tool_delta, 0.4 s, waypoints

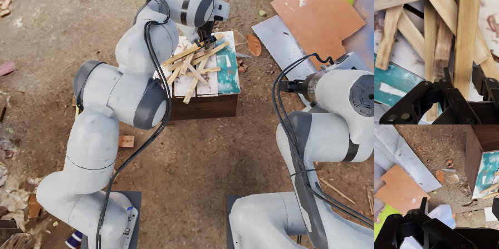R 313 763 369, 3 88 48, -100 0 5, 88. L 63 1025 681, 8 99 -7, -50 10 86, 36. Camera 1402, 0 95 32, 100 1 0

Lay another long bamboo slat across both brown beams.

R500499500501500501499 L498502504499499501499
